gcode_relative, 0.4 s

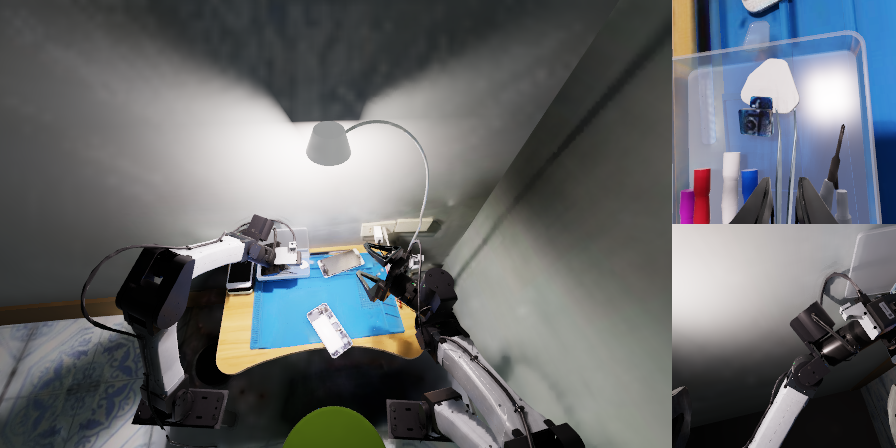R 300 -128 254, 63 78 -6, -22 10 -97, 98. L 405 108 29, 24 -47 -85, -97 -10 -22, 14. Camera -57 -52 844, 62 0 -78, 4 -100 3

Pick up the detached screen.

T1 G91 G1 X-0.1 Y0.0 Z-0.3 A0.0 B0.0 C0.0 S98.2
T2 G91 G1 X-2.5 Y-25.1 Z36.1 A-2.6 B-1.3 C2.8 S32.5
